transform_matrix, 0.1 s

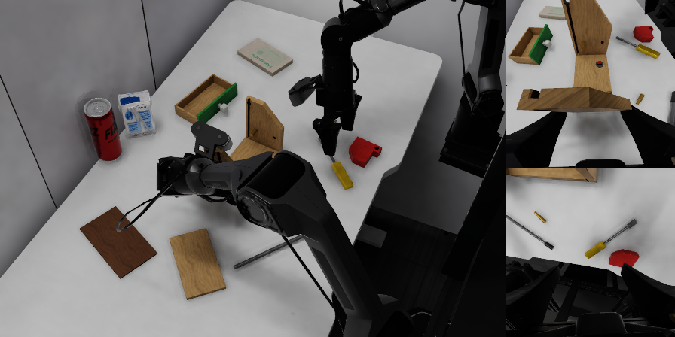R 228 -102 102, -23 26 -94, 2 -96 -27, 99. L 396 76 67, -4 -67 -74, -100 6 0, 88. Camera -14 731 1023, 30 -57 -77, -89 -46 0
right matrix: 0.974 0.015 -0.228 0.228 0.076 -0.963 0.260 -0.102 -0.216 -0.271 -0.938 0.102; gripper: 0.099
left matrix: -0.042 -0.998 -0.041 0.396 -0.742 0.059 -0.668 0.076 0.669 0.002 -0.743 0.067; gripper: 0.088

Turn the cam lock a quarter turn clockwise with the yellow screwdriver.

right matrix: 0.941 0.245 -0.234 0.218 0.287 -0.944 0.164 -0.094 -0.181 -0.222 -0.958 0.096; gripper: 0.100
left gripper: 0.081
